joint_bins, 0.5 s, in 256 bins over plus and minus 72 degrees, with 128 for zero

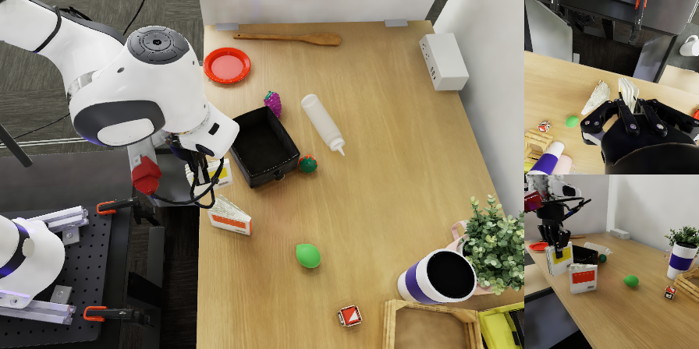R joints 10 -9 9 -155 2 146 4, 386 128 129, 2 -1 -100, -21 98 -1, 23. Camera 474 -201 777, 5 44 -90, 100 -8 2

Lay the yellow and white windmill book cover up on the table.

128 128 128 128 128 128 128 1
